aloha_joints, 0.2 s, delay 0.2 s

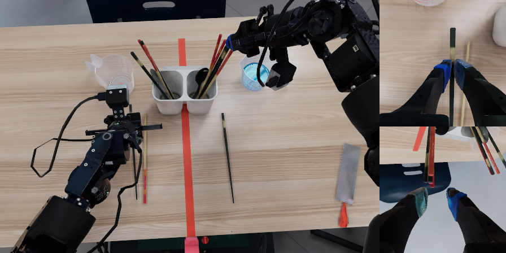R joints 76 29 -77 39 -80 -21 57, 461 -100 236, 31 57 -76, -46 79 41, 21. L joints -23 -20 40 70 -40 28 41, 367 136 57, 53 -1 -85, 4 -100 3, 5. Camera 140 7 754, 28 -2 -96, -5 -100 1
[-0.407, -0.355, 0.705, 1.216, -0.701, 0.482, 0.720, 0.05, 1.323, 0.512, -1.351, 0.672, -1.404, -0.362, 0.993, 0.23]

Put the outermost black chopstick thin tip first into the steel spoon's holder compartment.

[-0.272, -0.408, 0.601, 1.507, -0.605, 0.533, 0.710, 0.00, 1.255, 0.737, -1.304, 1.015, -1.319, -0.103, 0.940, 0.24]
